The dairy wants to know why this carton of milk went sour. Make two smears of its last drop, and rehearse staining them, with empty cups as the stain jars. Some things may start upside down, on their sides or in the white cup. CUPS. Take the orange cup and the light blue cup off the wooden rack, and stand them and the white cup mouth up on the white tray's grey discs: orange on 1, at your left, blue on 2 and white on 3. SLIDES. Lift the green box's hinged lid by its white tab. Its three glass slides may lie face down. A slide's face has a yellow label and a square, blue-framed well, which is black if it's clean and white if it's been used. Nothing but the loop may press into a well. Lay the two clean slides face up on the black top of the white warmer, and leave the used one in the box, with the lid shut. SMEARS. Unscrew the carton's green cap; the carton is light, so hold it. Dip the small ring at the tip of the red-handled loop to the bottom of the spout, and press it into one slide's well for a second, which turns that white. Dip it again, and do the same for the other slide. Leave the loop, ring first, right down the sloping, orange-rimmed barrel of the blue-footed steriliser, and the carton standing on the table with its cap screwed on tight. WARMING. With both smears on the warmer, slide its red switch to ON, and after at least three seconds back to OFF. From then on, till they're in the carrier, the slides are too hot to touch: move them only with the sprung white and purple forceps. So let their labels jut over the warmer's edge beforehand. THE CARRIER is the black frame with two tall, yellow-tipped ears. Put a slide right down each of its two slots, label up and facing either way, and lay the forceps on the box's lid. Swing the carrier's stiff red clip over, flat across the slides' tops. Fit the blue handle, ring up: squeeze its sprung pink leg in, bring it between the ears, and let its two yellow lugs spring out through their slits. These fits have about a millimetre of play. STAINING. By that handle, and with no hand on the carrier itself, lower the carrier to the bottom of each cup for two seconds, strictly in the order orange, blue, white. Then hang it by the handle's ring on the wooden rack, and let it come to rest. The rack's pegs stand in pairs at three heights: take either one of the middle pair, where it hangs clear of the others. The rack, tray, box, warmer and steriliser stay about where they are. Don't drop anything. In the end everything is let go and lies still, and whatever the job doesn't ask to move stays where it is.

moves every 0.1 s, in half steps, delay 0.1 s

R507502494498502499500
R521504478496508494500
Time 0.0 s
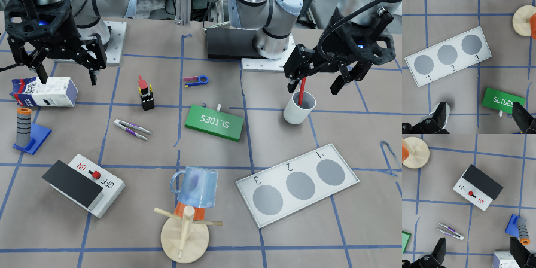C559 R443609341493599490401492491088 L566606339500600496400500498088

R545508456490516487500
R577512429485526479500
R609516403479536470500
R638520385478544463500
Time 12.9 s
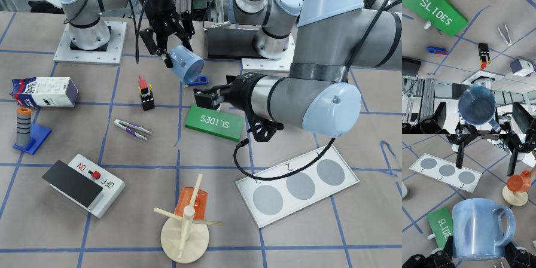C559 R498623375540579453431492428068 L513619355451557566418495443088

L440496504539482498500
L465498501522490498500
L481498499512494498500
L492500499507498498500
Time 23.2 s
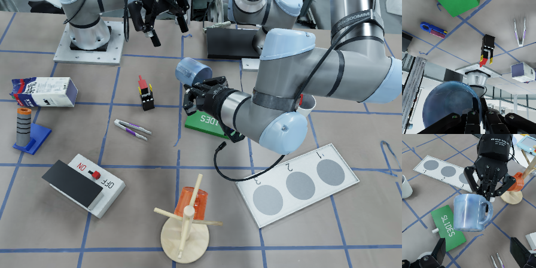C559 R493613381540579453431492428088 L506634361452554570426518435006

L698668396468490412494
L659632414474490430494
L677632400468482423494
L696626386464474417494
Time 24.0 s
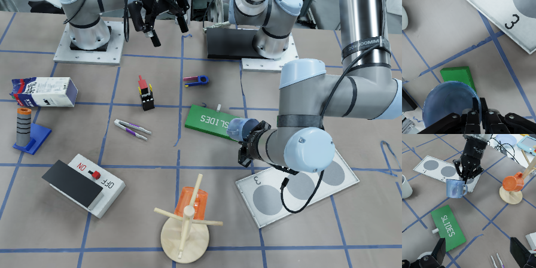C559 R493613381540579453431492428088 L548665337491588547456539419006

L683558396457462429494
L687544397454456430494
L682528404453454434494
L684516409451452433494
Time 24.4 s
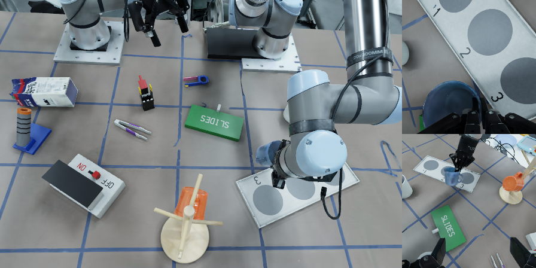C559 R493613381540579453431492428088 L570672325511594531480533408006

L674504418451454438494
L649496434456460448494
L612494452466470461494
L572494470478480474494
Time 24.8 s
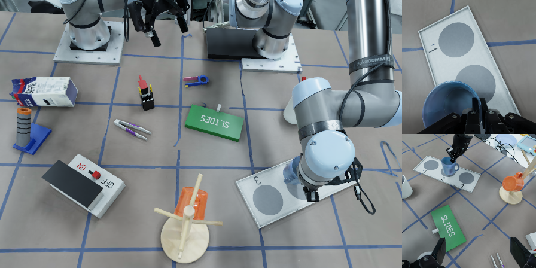C559 R493613381540579453431492428088 L590673315531594516504516401006

L543498485488488487494
L523500492494494493494
L510500497
L505502498
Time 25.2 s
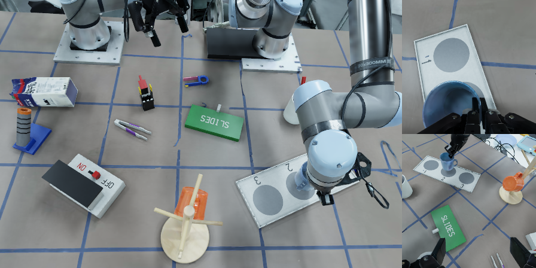C559 R493613381540579453431492428088 L597672312538592512512508401006

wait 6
L497506501500498504494
L497512501501498509495
L497518501502498512495
L497520501501498513494
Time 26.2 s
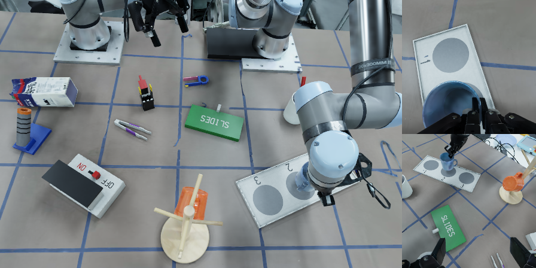C559 R493613381540579453431492428088 L597673312537592512513508401006

L497520501502498512494
L497518501501498509495
L497518501502498507494
L497516501
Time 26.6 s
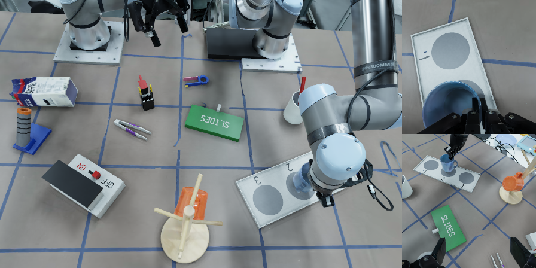C559 R493613381540579453431492428088 L597676312532594513513509401006

L497516501
L498514499
L500512500
L500510500
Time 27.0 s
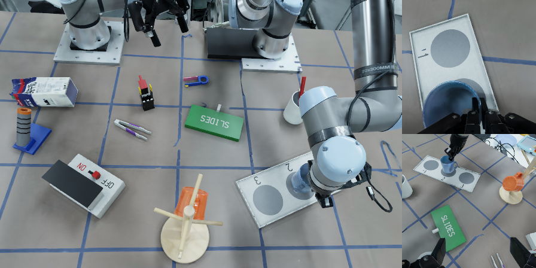C559 R493613381540579453431492428088 L597678312531594514514510401006

L500510500
L500510500
L498510499499500502494
L498508499
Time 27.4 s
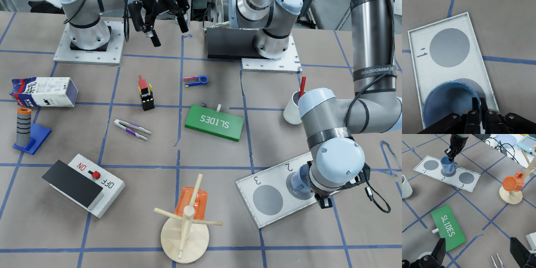C559 R493613381540579453431492428088 L597679312531594514514510401006

L498508499
L500508500
L500508500
L500508500
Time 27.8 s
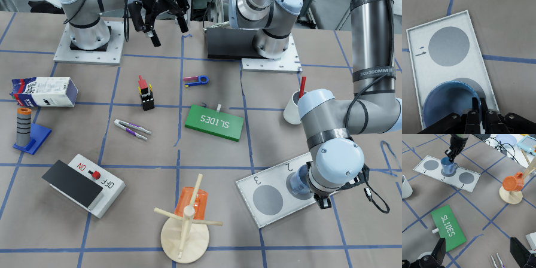C559 R493613381540579453431492428088 L597680312530594513514510401006

L500508500
L500508500501500503495
L500506500
L498504499
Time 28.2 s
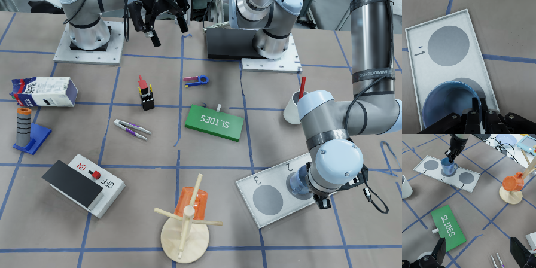C559 R493613381540579453431492428088 L597681312530594513514510401006

hold
hold
hold
hold
L500498500500500500539
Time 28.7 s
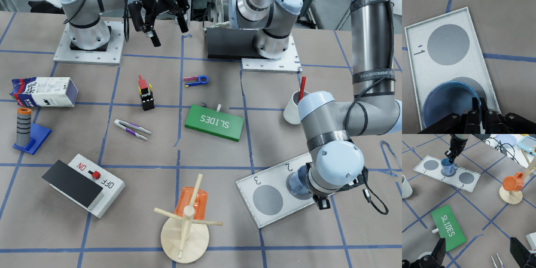C559 R493613381540579453431492428088 L597681312529595514514510401006

L500500500500500500539
L500500500500500500538
L502500501500500500539
L502488501500500500530
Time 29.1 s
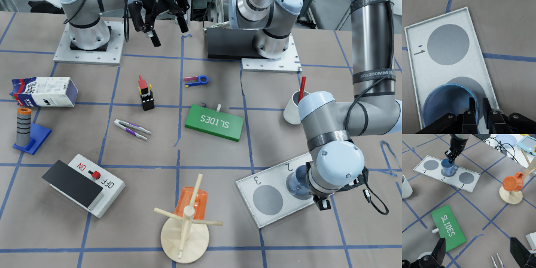C559 R493613381540579453431492428088 L597681312529595514514510401022

L500476500500500500513
L500464500
L500460500
L500456500
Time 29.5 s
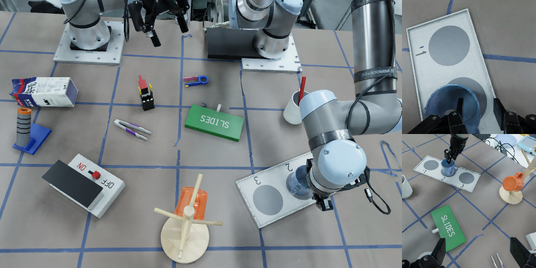C559 R493613381540579453431492428088 L597679312529595514514511402044

L500454500
L500452500
L500462500
L500474500
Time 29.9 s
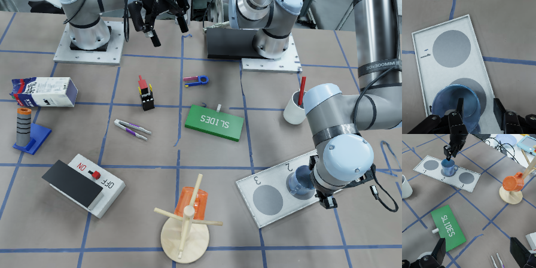C559 R493613381540579453431492428088 L597675312529595514514511402044

L500484500
L500490500
L500494500
L500494500
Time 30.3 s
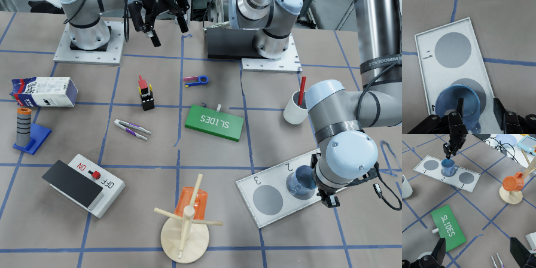C559 R493613381540579453431492428088 L597672313529595514514511401044

L500496500
hold
hold
hold
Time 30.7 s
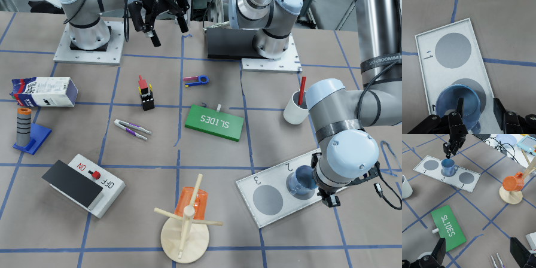C559 R493613381540579453431492428088 L597672313529595514514510401044

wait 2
R501500492
R502500473504506501500
R505500444510514506500
R509502407515526510500
R514508372521536517500
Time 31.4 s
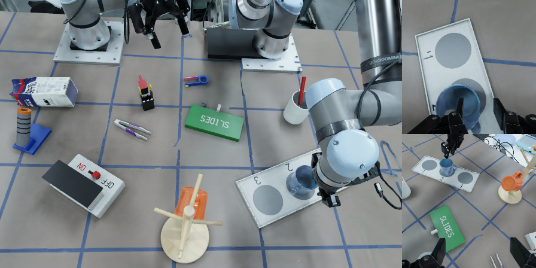C559 R493613377537580453429492430088 L597672312529595514514510401044

R523518339524546520500
R529532313526554526500
R537550293524560531500
R544570281523564535500
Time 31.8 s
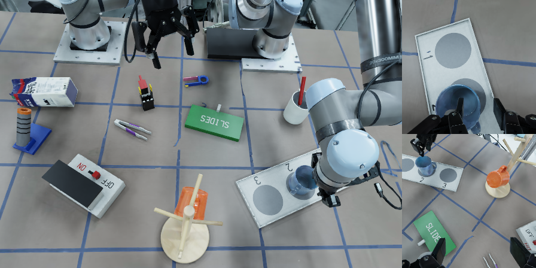C559 R495615360523587456419492442088 L597672312529595514514510401044

R551590277517564539500
R556608283514564542500
R560622294506562543500
R560634311502558544500
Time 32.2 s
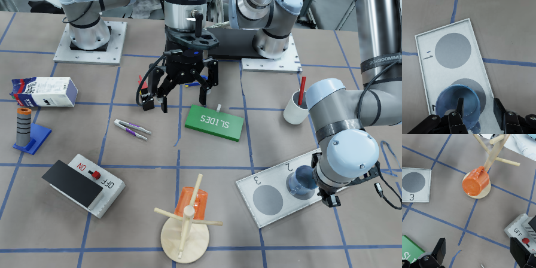C559 R501624333498592461408483465088 L597672312529595514514510401044

R559638334496552542500
R554636358493544538500
R548626384493538534500
R540606410492530527500
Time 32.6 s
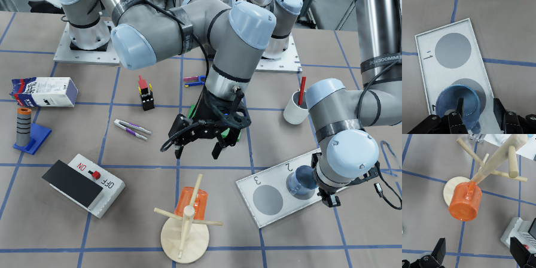C559 R508640312473589464407467486088 L597672312529595514514510401044

R529580436494520521500
R520554461495512513500
R511532478497508507500
R506518490
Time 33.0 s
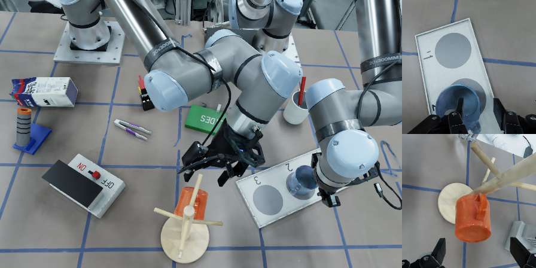C559 R512651304462585465410458496088 L597672313529595514514510401044

R504508495
R503504499
hold
hold
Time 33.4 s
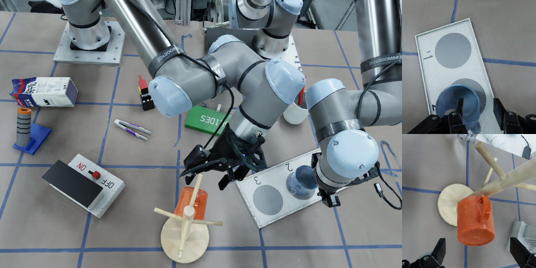C559 R512652303460585465410457498088 L597672313529595514514510401044

hold
R495508496
R492516493
R489522489
R487522490
R487524490
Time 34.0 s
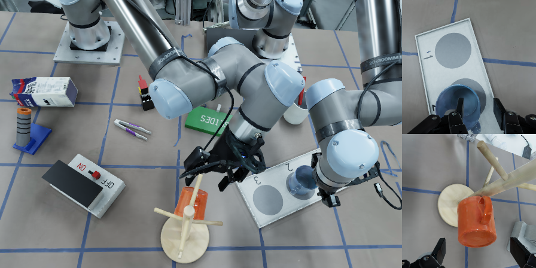C559 R512653302460585465410457498088 L597672313529595514514510401044

R487522490
R487522490
R488522491
R488520491
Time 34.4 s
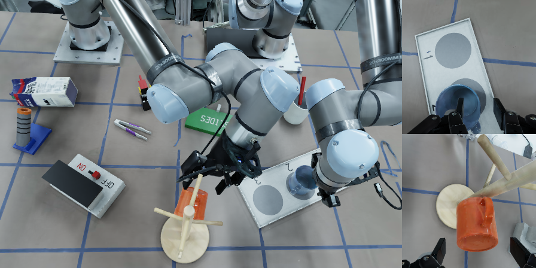C559 R511656301460585465410457498088 L597672313529595514514510401044

R490520494
R490518494
R491516494
R491514494
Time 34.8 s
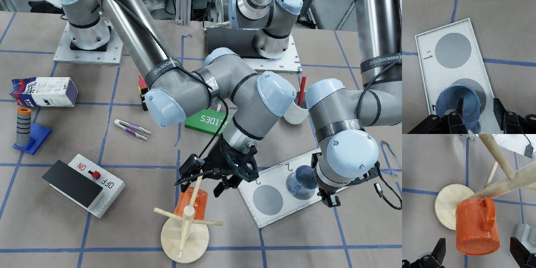C559 R509658300460585465410457498088 L597672313529595514514510401044

R491514494
R493510497
R493510497
R494510498
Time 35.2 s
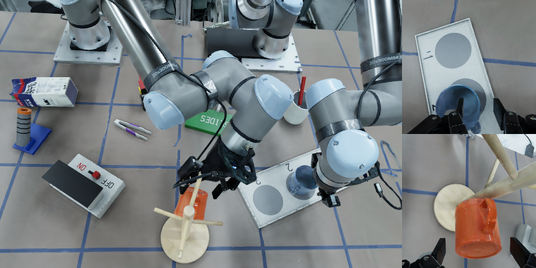C559 R509659299460585465410457498088 L597672313529595514514510401044

R494510498
R494510498
R494508498
R495508496
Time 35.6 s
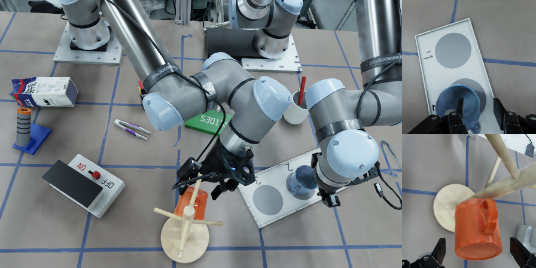C559 R508660299460585465410457498088 L597672313529595514514510401044

R495508496
R495508496
R494508498
R494508498
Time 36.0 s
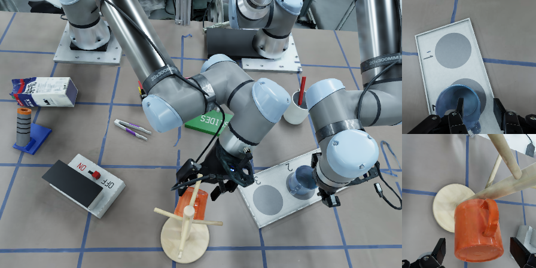C559 R508661299460585465410457498088 L597672313529595514514510401044

R494510498
R494510498
R494508498
R496506499
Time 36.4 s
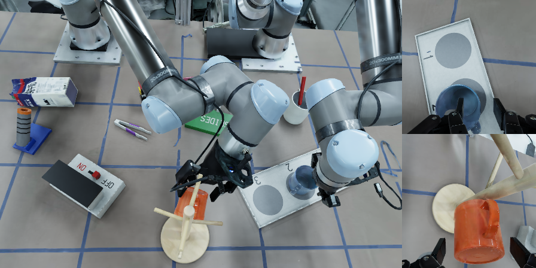C559 R508662298460585465410457498088 L597672313529595514514510401044

R496504499
hold
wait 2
R500500500500500500460
R500498500500500500460
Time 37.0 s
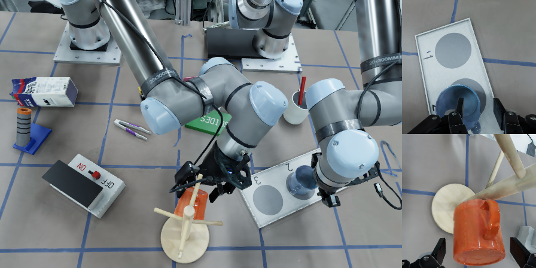C559 R507662298460585465410457498088 L597672313529595514514510401044

R500498500500500500460
hold
R500498500500500500460
R500498500500500500460
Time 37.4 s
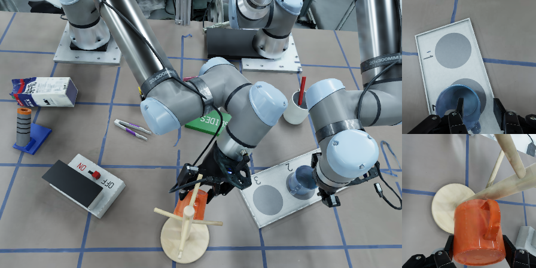C559 R507663298460585465410457498067 L597672313529595514514510401044

R500498500500500500460
R500498500500500500460
R503490510
R503482519
R506476528
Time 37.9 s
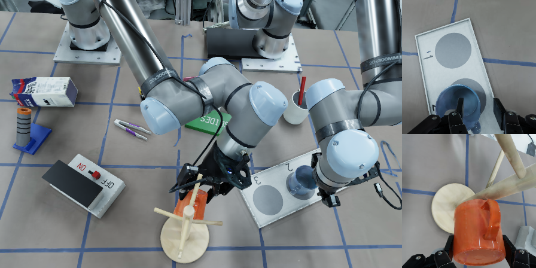C559 R507662298460585465410456498067 L597672313529595514514510401044

R506476528
R506474533
R508474533
R509474538
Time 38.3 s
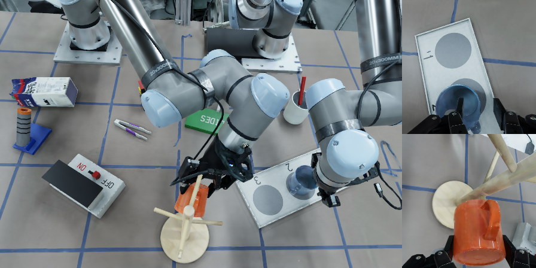C559 R508660302460585465410457498067 L597672313529595514514510401044

R508472540
R508472540
R507474537
R509474538
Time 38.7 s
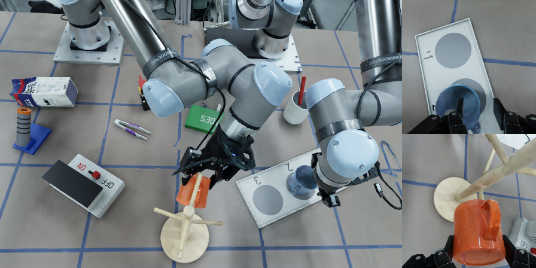C559 R508656306460585465410457498067 L597672313529595514514510401044

R509474538
R509474538
R505480530
R505486521
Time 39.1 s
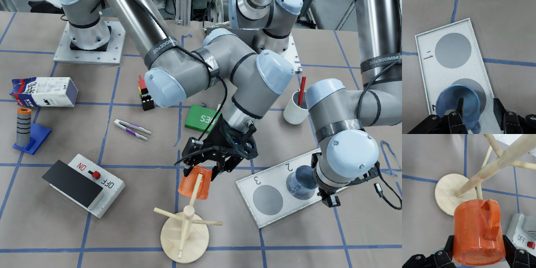C559 R509653311460585465410457498067 L597672313529595514514510401044

R502492512
R502496507
R501496503
hold
